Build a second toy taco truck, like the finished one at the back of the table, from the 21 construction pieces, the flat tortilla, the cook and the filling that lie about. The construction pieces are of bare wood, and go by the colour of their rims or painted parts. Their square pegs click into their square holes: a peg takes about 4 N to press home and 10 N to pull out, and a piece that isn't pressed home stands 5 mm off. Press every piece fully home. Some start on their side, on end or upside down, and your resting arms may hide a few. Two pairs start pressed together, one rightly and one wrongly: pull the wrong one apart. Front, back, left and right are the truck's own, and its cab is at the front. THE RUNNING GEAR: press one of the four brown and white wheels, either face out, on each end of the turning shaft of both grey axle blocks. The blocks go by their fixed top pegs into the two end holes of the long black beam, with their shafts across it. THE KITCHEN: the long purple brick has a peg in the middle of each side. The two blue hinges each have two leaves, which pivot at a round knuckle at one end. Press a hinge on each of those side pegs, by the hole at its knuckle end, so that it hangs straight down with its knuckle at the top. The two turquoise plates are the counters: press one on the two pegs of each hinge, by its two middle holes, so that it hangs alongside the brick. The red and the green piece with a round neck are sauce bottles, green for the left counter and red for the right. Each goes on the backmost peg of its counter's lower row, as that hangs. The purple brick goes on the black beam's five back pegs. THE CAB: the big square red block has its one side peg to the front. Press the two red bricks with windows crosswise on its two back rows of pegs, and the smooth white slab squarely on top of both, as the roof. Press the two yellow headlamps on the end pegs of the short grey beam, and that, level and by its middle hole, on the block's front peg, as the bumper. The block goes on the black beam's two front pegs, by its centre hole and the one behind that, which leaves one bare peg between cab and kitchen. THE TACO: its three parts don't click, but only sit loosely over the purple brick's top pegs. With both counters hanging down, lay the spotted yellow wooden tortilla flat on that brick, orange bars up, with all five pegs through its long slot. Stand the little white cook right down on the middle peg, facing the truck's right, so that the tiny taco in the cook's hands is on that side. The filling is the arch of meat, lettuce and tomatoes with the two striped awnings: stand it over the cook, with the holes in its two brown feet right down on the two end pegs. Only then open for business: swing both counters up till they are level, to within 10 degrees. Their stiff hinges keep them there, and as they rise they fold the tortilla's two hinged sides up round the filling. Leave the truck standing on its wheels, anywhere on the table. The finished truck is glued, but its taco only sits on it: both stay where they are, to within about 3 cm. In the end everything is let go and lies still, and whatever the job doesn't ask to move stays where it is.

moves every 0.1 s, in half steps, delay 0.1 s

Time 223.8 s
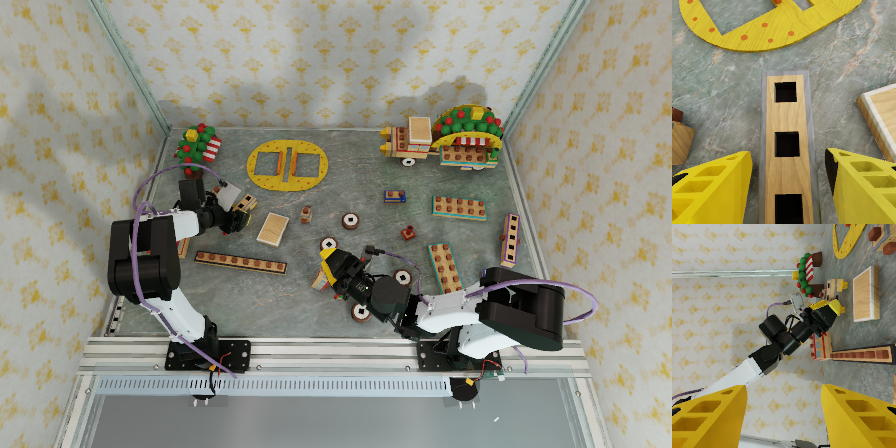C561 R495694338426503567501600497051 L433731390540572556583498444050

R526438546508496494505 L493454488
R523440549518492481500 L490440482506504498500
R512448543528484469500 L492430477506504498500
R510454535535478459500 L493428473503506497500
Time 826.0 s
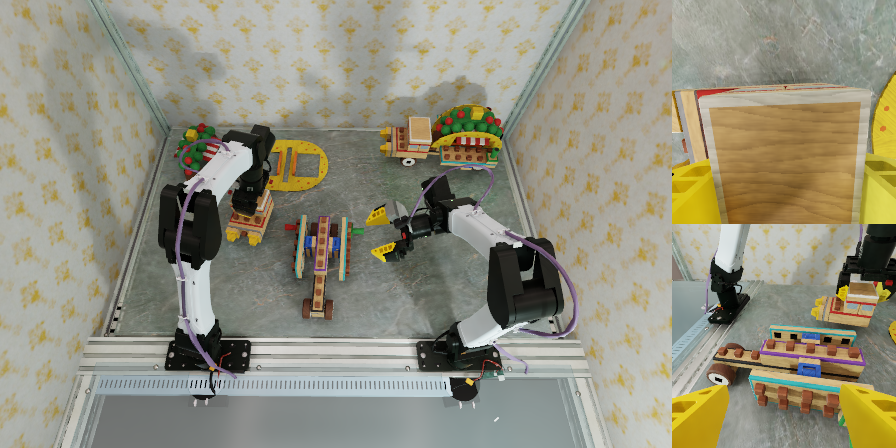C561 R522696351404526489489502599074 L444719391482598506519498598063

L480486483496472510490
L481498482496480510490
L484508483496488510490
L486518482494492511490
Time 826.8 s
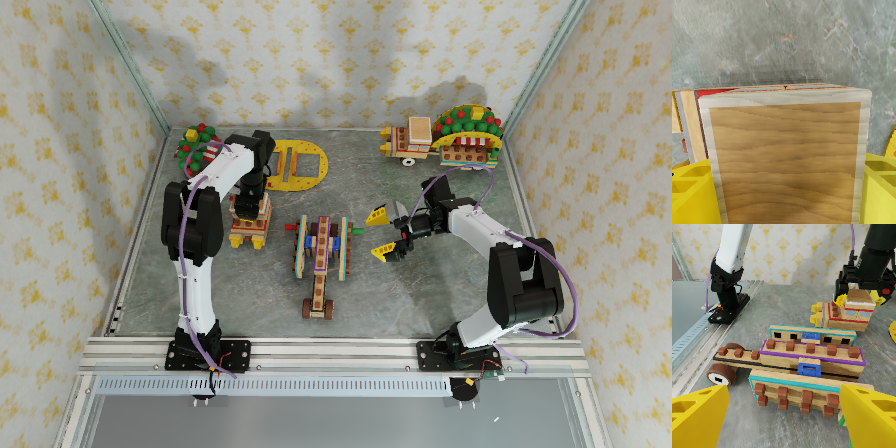C561 R522696351404526489489502599074 L443723390481598502508500600063

L487502490499494509490
L487500490498494510490
L487500490498494510490
L489500494499496509490
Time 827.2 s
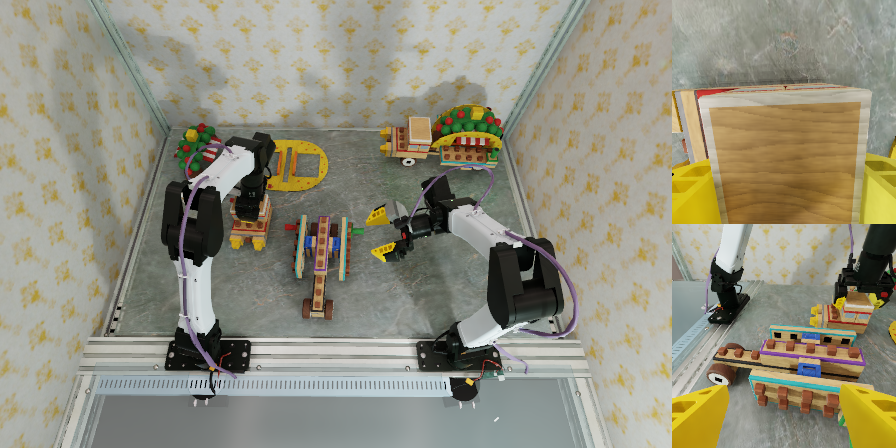C561 R522696351404526489489502599074 L443725389481598501508500600063

L488502492499496509490
L487502490498496510490
L487500490498496510490
L487502490498496510490
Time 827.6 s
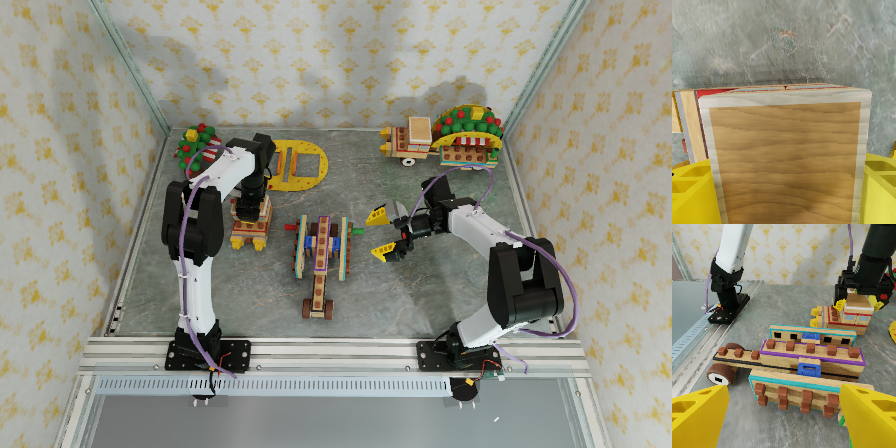C561 R522696351404526489489502599074 L443726390481598502508499600063

L487504490498496510490
L487506490498496510490
L487508490498496510490
L487508490498496510490
L487508490498496510490
L487508490498496510490
L487508490498496510490
L487506490498496510490
L486508488498496510490
L486508488498496510490
L486508488498496510490
L487508490498496510490
L487508490498496510490
L486508488498496510490
L486508488496496510490
L486508488496496510490
L491504493499498507490
L495502498501498502490
L499500503502500499490
L497500499500500500514
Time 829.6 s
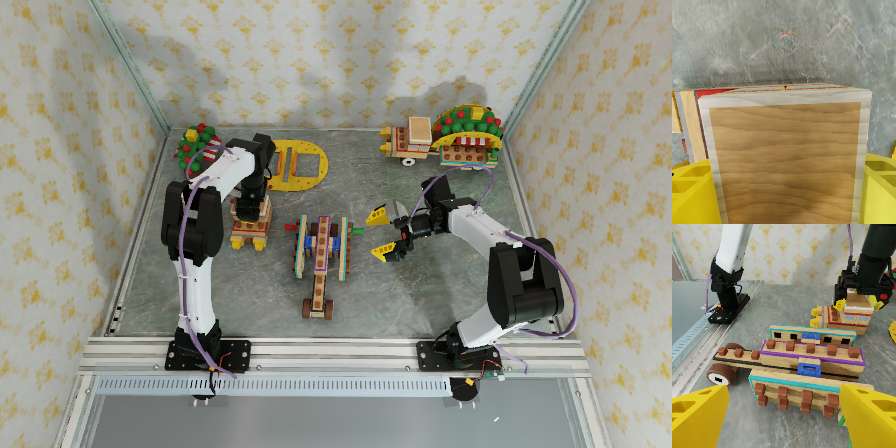C561 R522696351404526489489502599074 L443726390481598502508499600063

L497500499500500500509
L497500499500500500508
L498494496
L500492494
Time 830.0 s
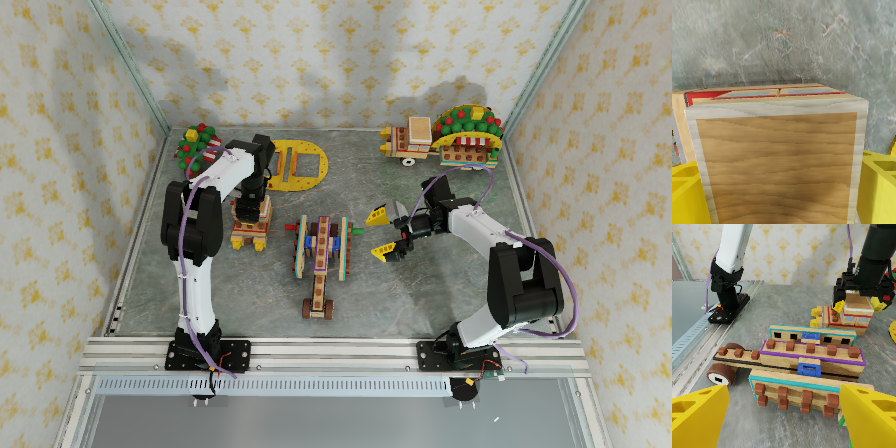C561 R522696351404526489489502599074 L443727391481598504507497600072

L499492492
L499492492
L499492492
L499492492
L499492492
L500492494
L500492496
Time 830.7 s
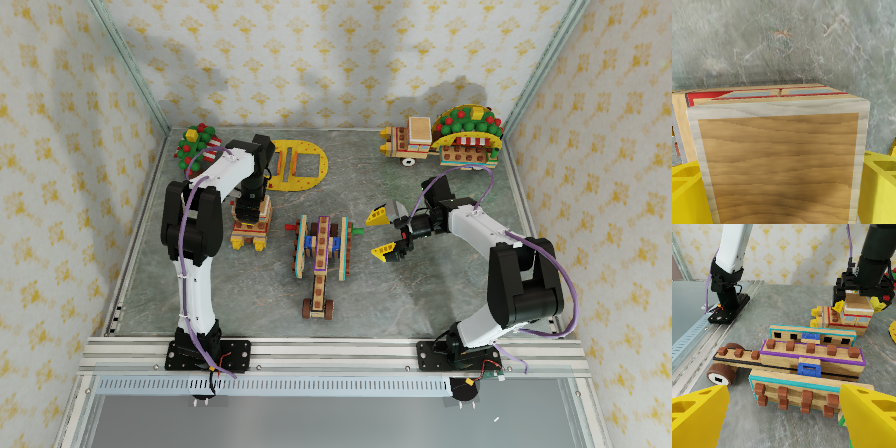C561 R522696351404526489489502599074 L443727390481598504507498600072

L502492499
L501492502
L502494504
L502494504
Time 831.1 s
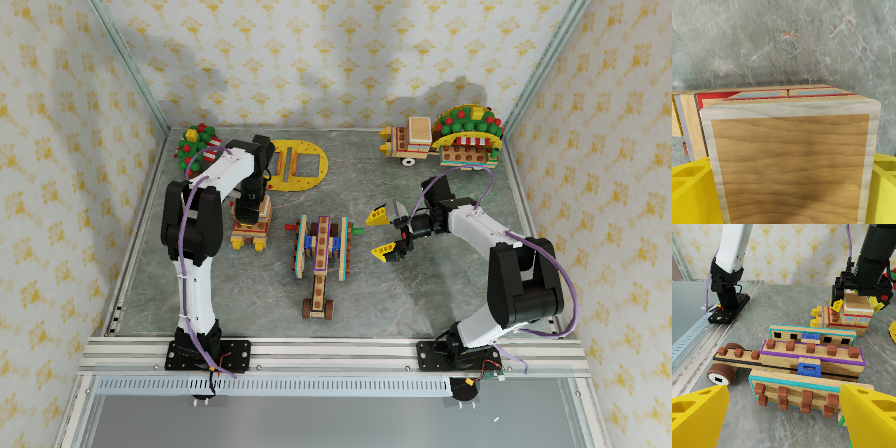C561 R522696351404526489489502599074 L443727389481598502507499600072

L502494504
L502494504
L502496504
hold
hold
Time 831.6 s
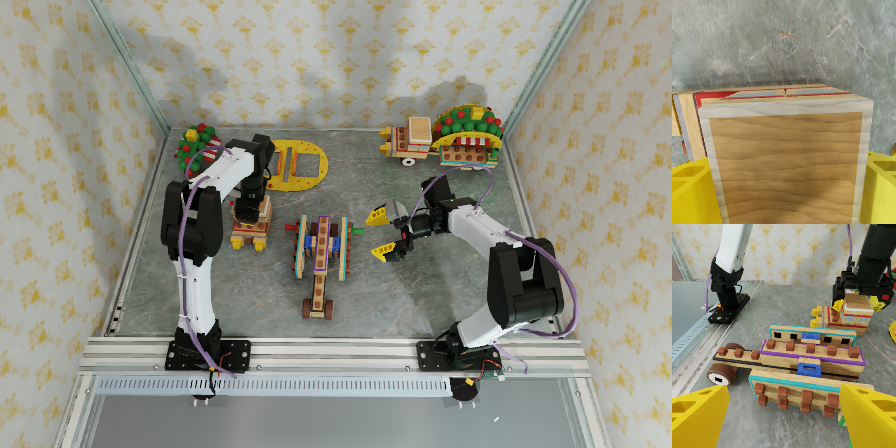C561 R522696351404526489489502599074 L443727390481598503507499600072

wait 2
L506476500
L510454498
L514436498
L514430492
L510436472496510502500
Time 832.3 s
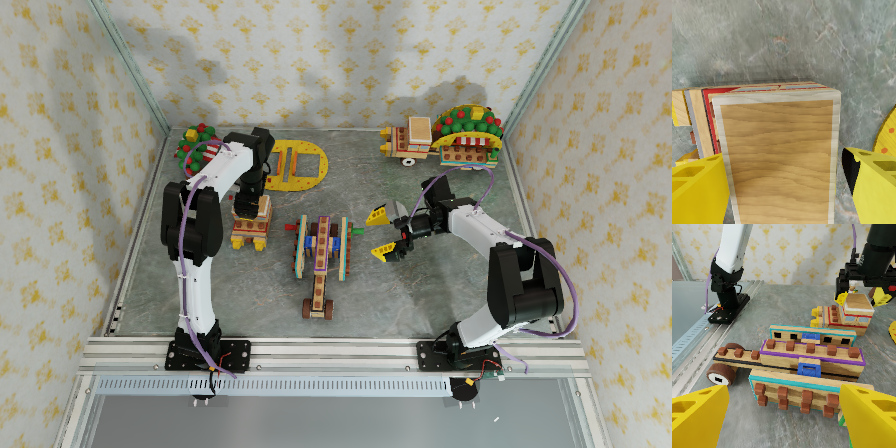C561 R522696351404526489489502599074 L443721391481598503508498600072

L505444455494520500500
L501460452491534499500
L497478458487544499500
L500496463483552501518
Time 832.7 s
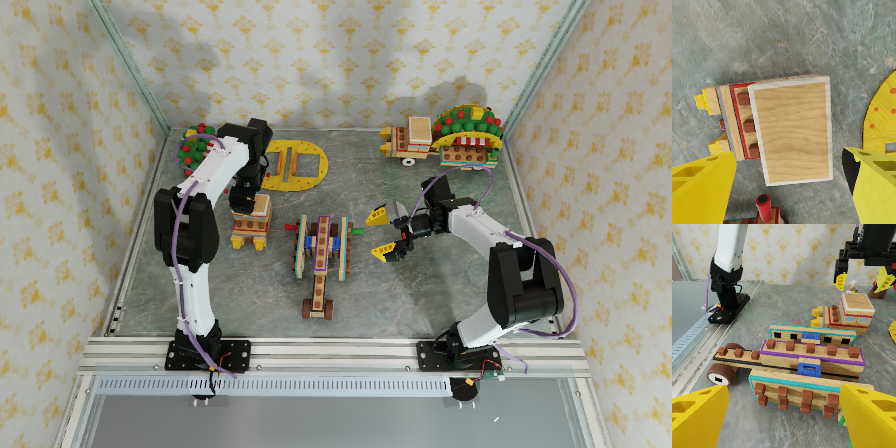C561 R522696351404526489489502599074 L443711388482598506517497599072

L501506467480556500518
L501506467480558500509
L502498469481558497500
L503494471483558496500
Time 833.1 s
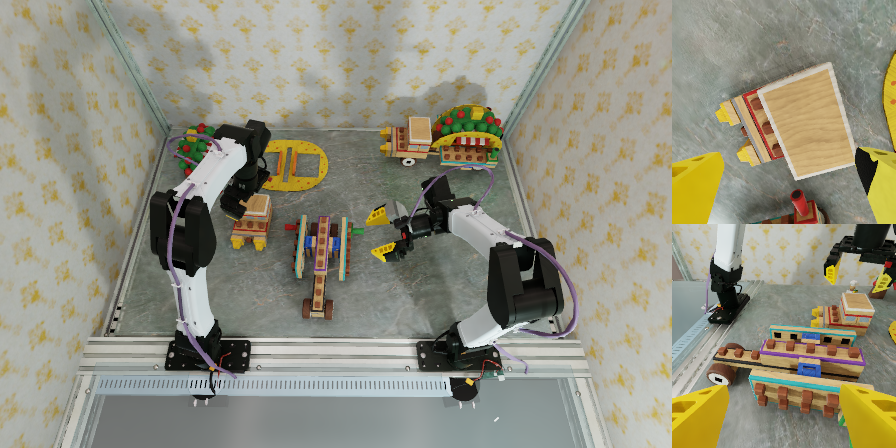C561 R522696351404526489489502599074 L443710385482598504541504591089

L503496471485558495500
L504498468485558495500
L502498469485558495500
L503498471485558495500
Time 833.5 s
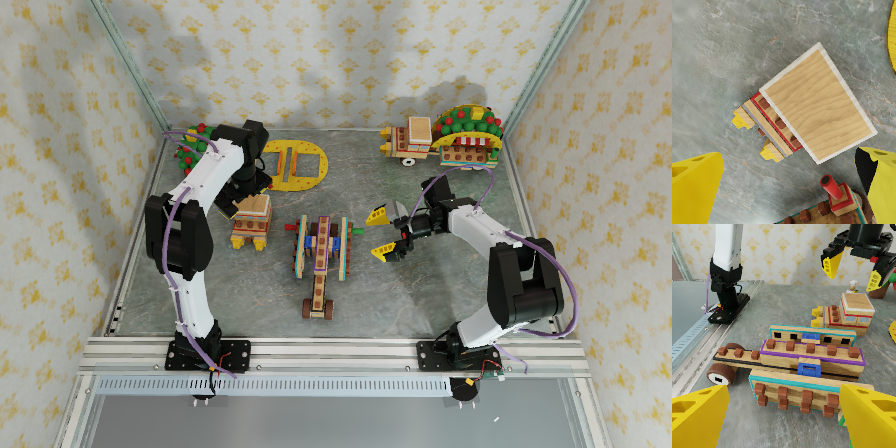C561 R522696351404526489489502599074 L443707382485599503565508576089

L502498473486558497500
L501498471486558497500
L501498471485558495500
L501498471485558495500
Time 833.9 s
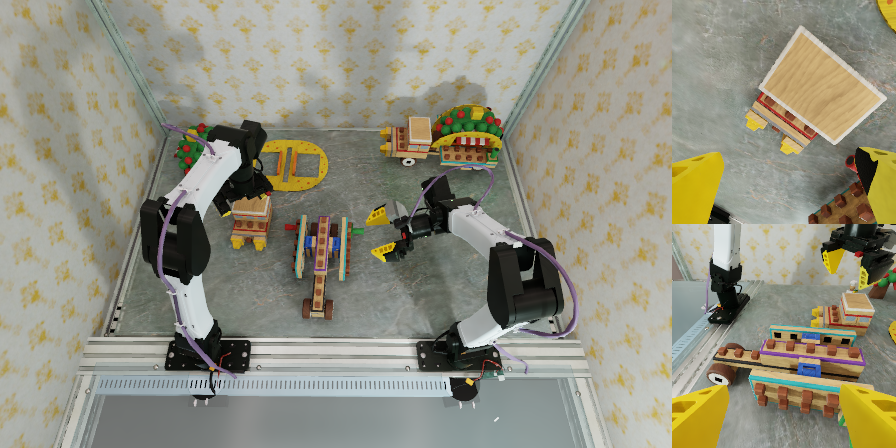C561 R522696351404526489489502599074 L443705379486599503583510554089

L502498473487558495500
L499500472487558495500
L499500472487558495500
L500498474487558495500
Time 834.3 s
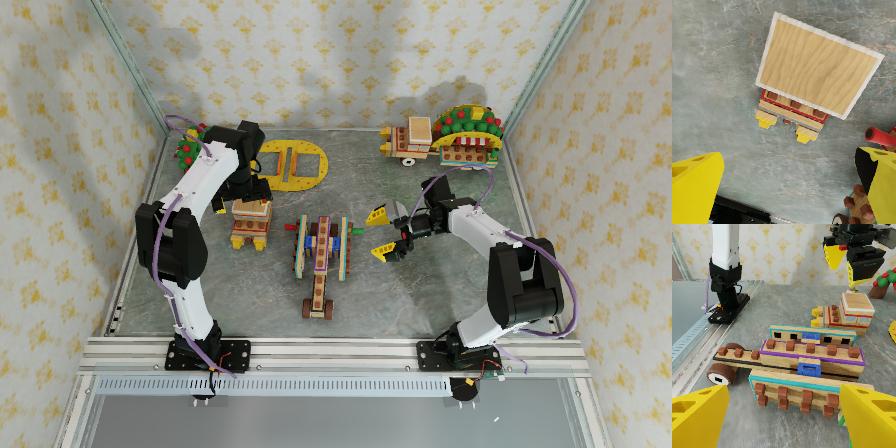C561 R522696351404526489489502599074 L443703377487599502595512528089

L500498474487558495500
L501502478487558495500
L503504481489556494500
L504512490489556494500
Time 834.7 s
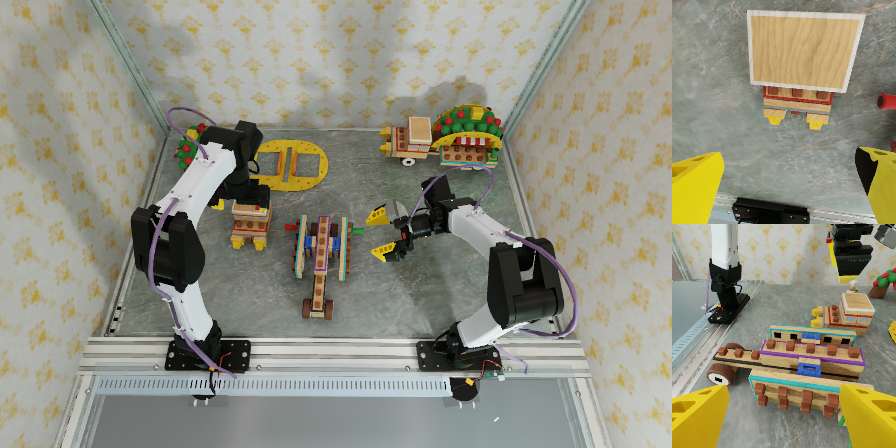C561 R522696351404526489489502599074 L442701375488599501599512500089

L507518497489556494500
L507520501489556494500
L508524508489558494500
L509526511491558493500
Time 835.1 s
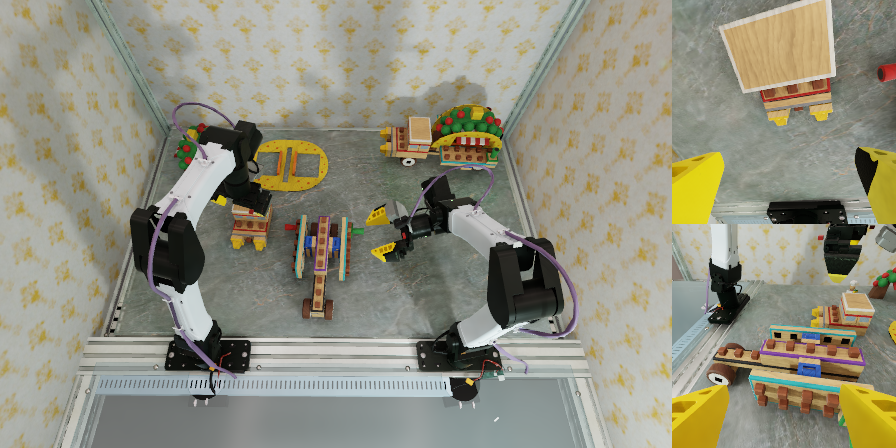C561 R522696351404526489489502599074 L443701374489599501596511472089

L509530516491558493500
L511534521490556491500
L513536525490556491500
L513538531492556491500
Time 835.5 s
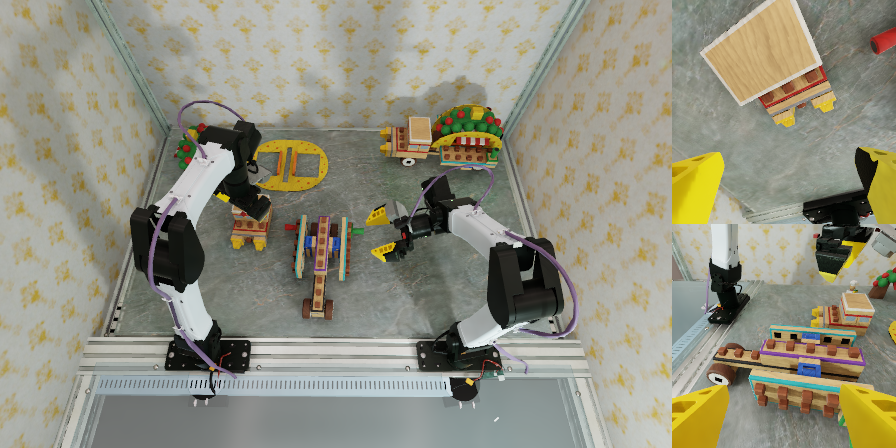C561 R522696351404526489489502599074 L442702374490600499584508447089

L516534532494558492500
L514532533496558491500
L516532537498558490500
L516534537497558488500
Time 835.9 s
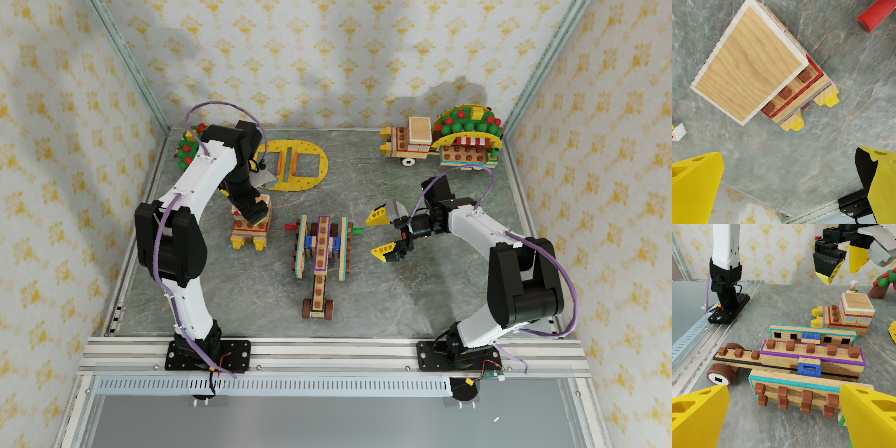C561 R522696351404526489489502599074 L443704376491600497566504425089

L516534539497558488500
L516534539497558488500
L518534538499558487500
L518536538499558487500
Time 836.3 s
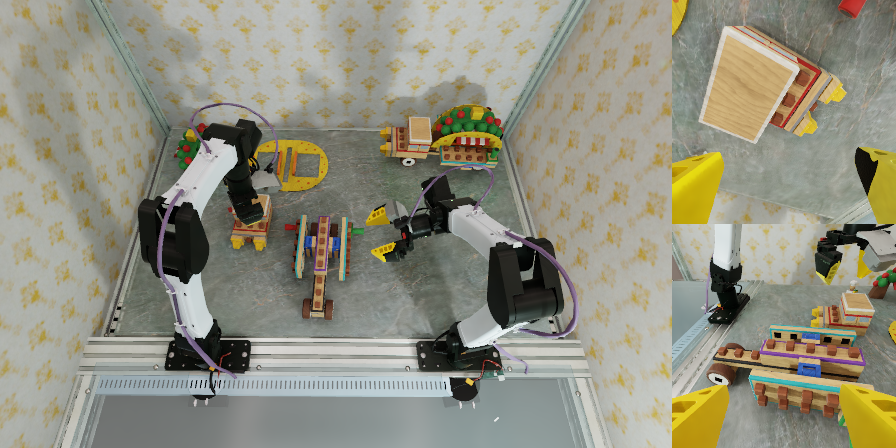C561 R522696351404526489489502599074 L443706379492600497543501410089

L518536538499556487500
L516536539499556487500
L516536539500558489500
L516536539500546489500
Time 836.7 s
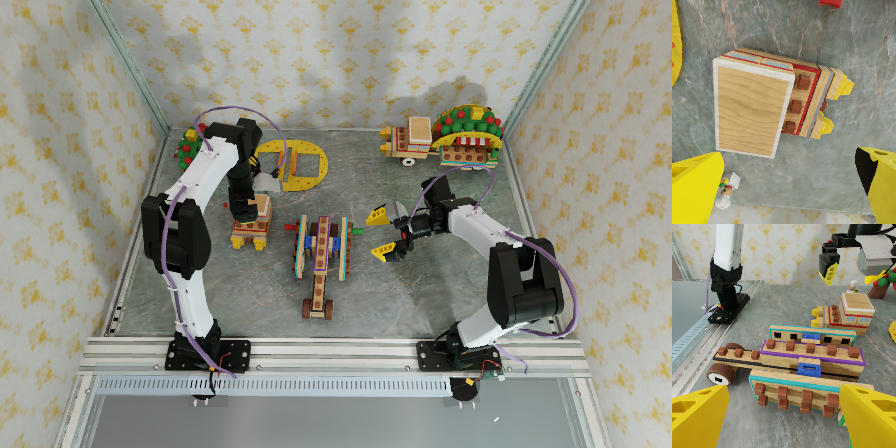C561 R522696351404526489489502599074 L443707381494600497516498401089

L516538539500534489500
L516538539500522489500
L515538535501516491500
L515538535501512491500
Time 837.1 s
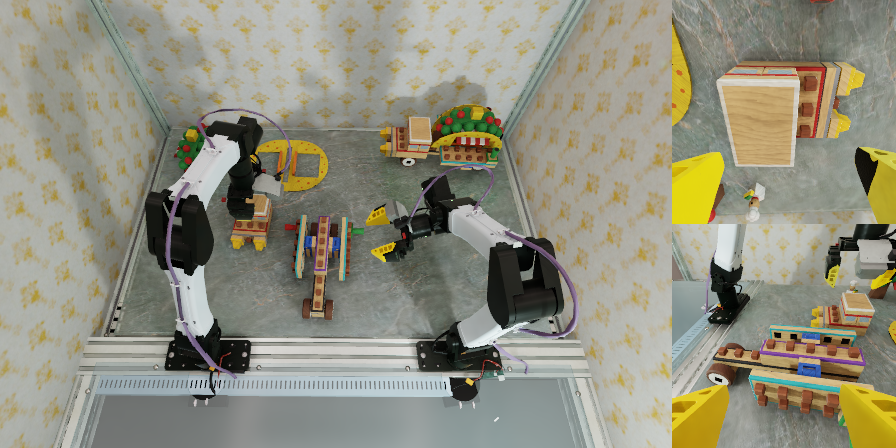C561 R522696351404526489489502599074 L444709384494600497499497400089

L517538534501512491500
L516536532501510491500
L514534527501506491500
L514530522501502491500
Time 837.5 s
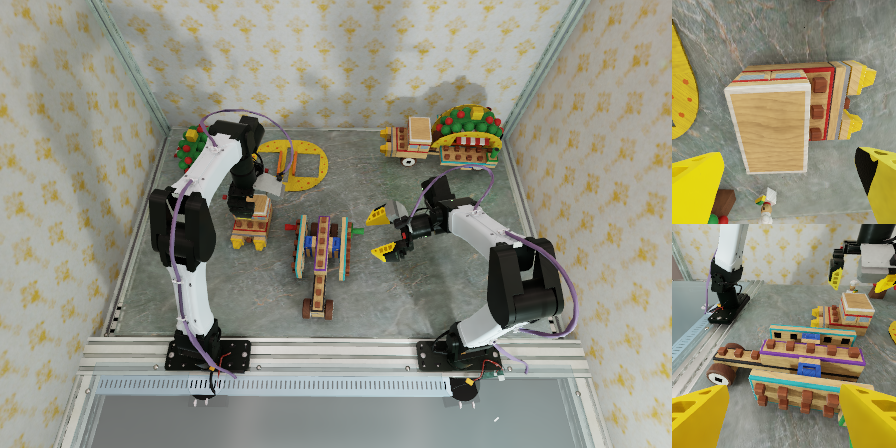C561 R522696351404526489489502599074 L444711387494600498493497400089

L513528521501500491500
L513528521501500491500
L513528521499500492500
L510524518500498494500
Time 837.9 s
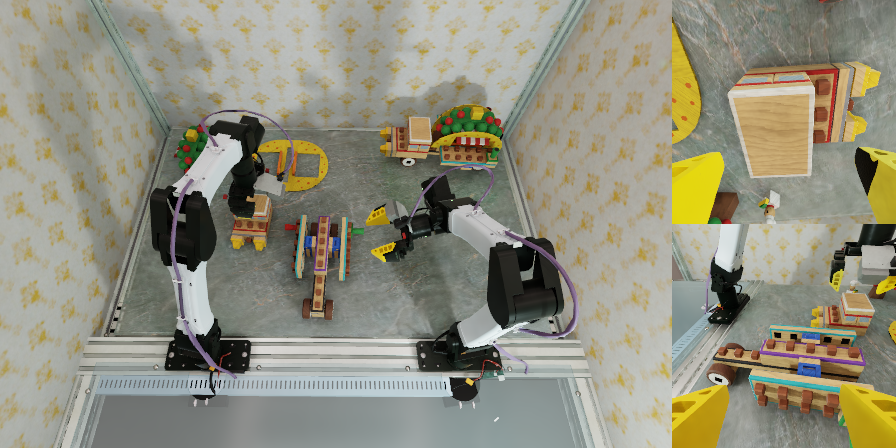C561 R522696351404526489489502599074 L445712387496600498492498400089

L507514510
L504504505
hold
hold
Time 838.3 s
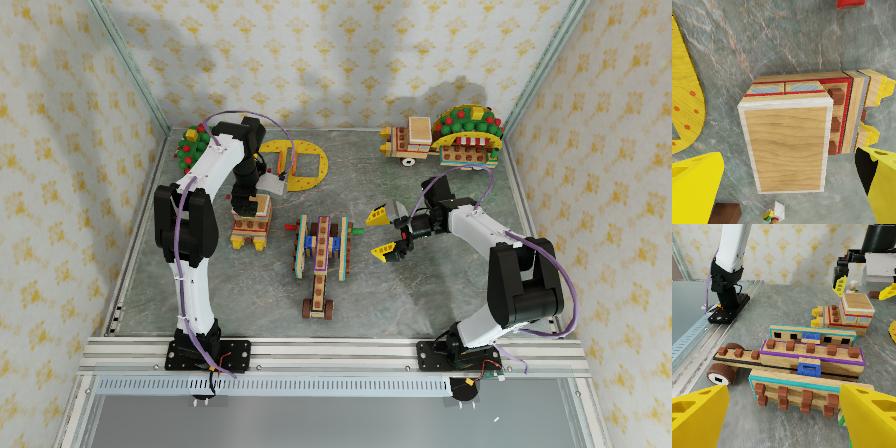C561 R522696351404526489489502599074 L446714390498600498492498400089

L498500496
L498500496
L498500496
L498500496
L498500496
L498500496
L498500496
L498500496
L499520498
L499534498
L499546498
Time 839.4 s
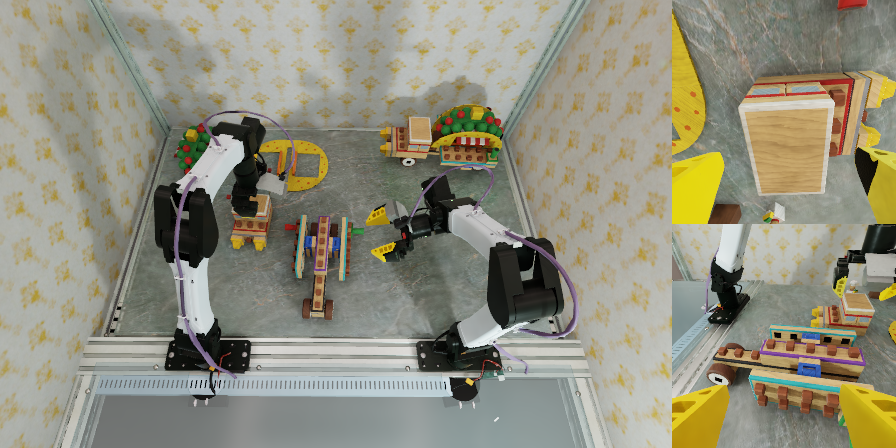C561 R522696351404526489489502599074 L446715389498600498492498400089

L500538504
L501534508
L502530510
L500532506
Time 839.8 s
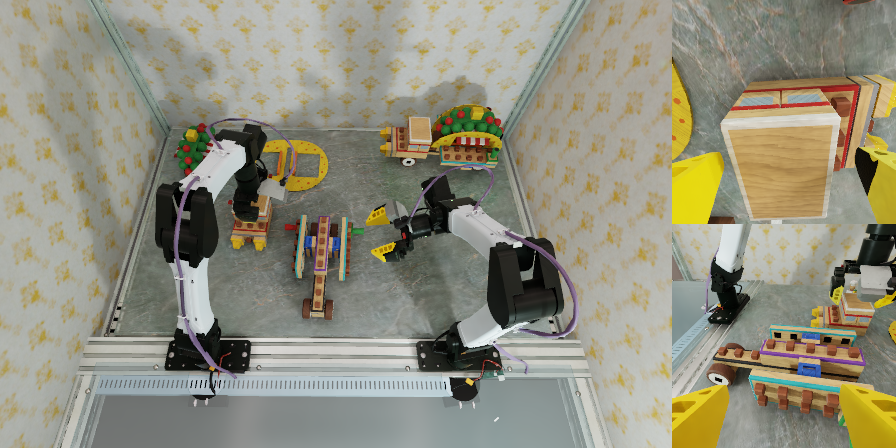C561 R522696351404526489489502599074 L446720389498600497492497400089

L500530504
L500528504
L499530503
L499532503
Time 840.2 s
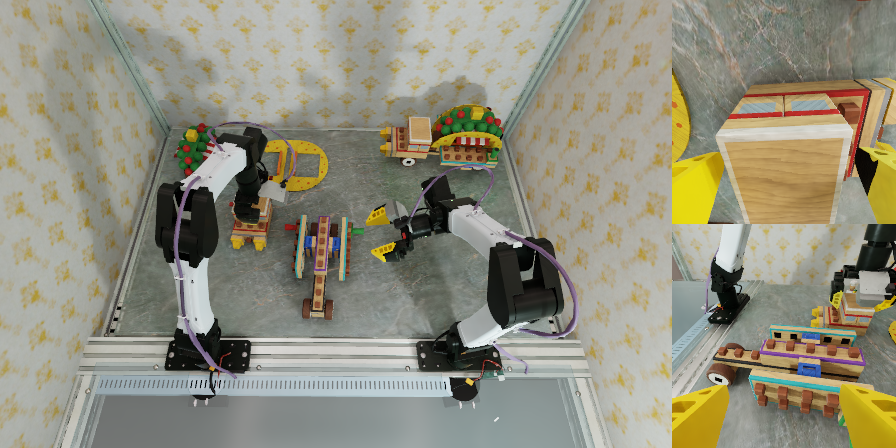C561 R522696351404526489489502599074 L446723389499600499493498400089

L500530500
L498524501
L500518500
L500516500
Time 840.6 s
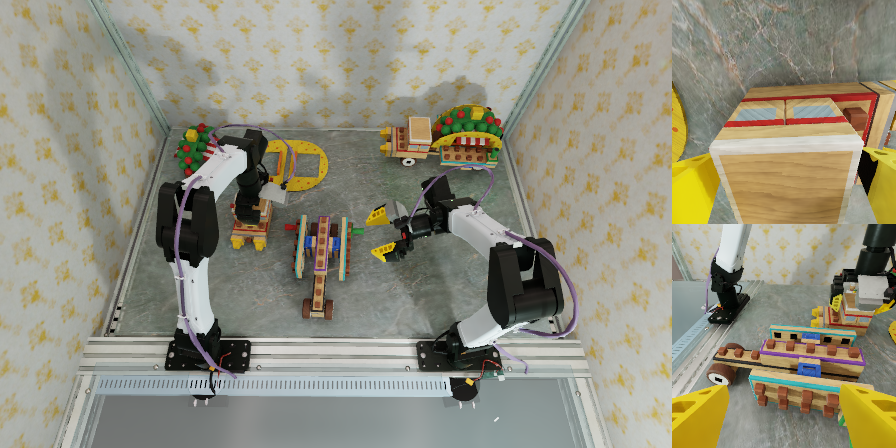C561 R522696351404526489489502599074 L446725389499600499493499400089

L499516498
L499516498
L499514498
L499510498
